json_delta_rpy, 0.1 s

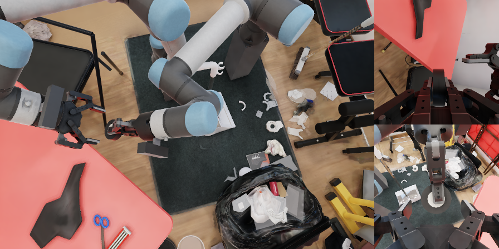R 400 -527 963, 29 59 -75, 91 -41 3, 78. L 421 -492 928, -27 -81 -52, -23 -47 85, 17. Camera 604 -340 1583, -20 7 -98, 33 95 0

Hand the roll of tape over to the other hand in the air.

{"right": {"position": {"x": 2.6, "y": 4.3, "z": -6.5}, "grip": 0.82}, "left": {"grip": 0.00}}
